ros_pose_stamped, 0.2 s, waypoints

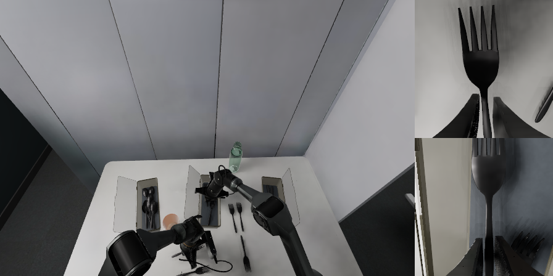R 404 7 32, 4 28 -96, -1 -96 -28, 10. L 171 106 42, -5 17 -98, -96 -29 0, 10. Camera -62 36 976, 68 -4 -73, -5 -100 1
right_pose: {position: {x: 0.4038, y: 0.0066, z: 0.0322}, orientation: {x: -0.989, y: 0.010, z: -0.016, w: 0.144}}
right_gripper: {position: 0.0095}
left_pose: {position: {x: 0.1707, y: 0.1058, z: 0.0420}, orientation: {x: -0.801, y: 0.592, z: 0.069, w: 0.054}}
left_gripper: {position: 0.0095}

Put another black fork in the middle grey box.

right_pose: {position: {x: 0.4070, y: 0.0074, z: 0.0319}, orientation: {x: -0.989, y: 0.011, z: -0.028, w: 0.147}}
right_gripper: {position: 0.0222}
left_pose: {position: {x: 0.1666, y: 0.0990, z: 0.0662}, orientation: {x: -0.800, y: 0.594, z: 0.070, w: 0.049}}
left_gripper: {position: 0.0000}
